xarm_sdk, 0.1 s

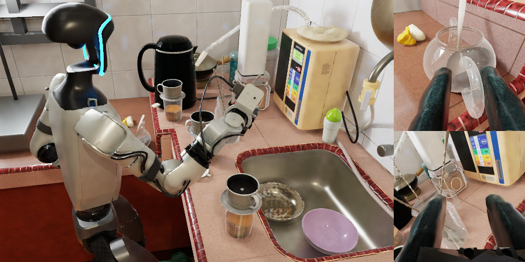R 420 -85 305, 81 57 -11, 50 -78 -38, 36. L 170 276 55, 78 59 -22, 61 -79 0, 26. Camera -119 -733 738, 42 74 -53, 87 -50 0
right.set_servo_cartesian([419.6, -84.8, 305.1, -105.8, -67.0, -40.3])
right.set_gripper_position(423)
left.set_servo_cartesian([170.1, 276.4, 55.2, 179.0, -77.5, 38.4])
left.set_gripper_position(299)

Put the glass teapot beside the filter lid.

right.set_servo_cartesian([419.5, -84.8, 304.9, -105.9, -67.0, -40.2])
right.set_gripper_position(420)
left.set_servo_cartesian([168.5, 284.6, 57.1, 180.2, -78.1, 37.6])
left.set_gripper_position(0)
